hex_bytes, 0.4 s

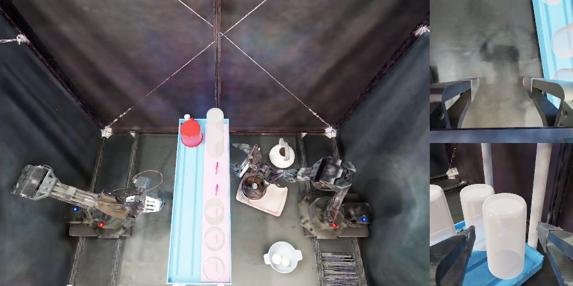R 54 1050 462, -81 4 59, 59 -1 81, 62. L -279 1130 253, 28 89 36, 96 -23 -18, 62. Camera 1213, -1 90 43, 100 1 0

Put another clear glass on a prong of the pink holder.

7EC809879800800800000800800800800800800028
